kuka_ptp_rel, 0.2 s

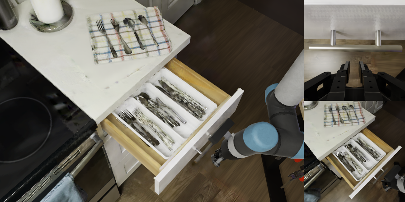R joints -183 -44 130 -190 -101 39, 490 59 -138, 22 -21 -95, -69 -72 0, 17. Camera 715 465 877, 0 -52 -85, -100 1 -1

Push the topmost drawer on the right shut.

PTP_REL {A1 -0.46, A2 0.07, A3 -0.44, A4 0.31, A5 0.11, A6 -0.46}
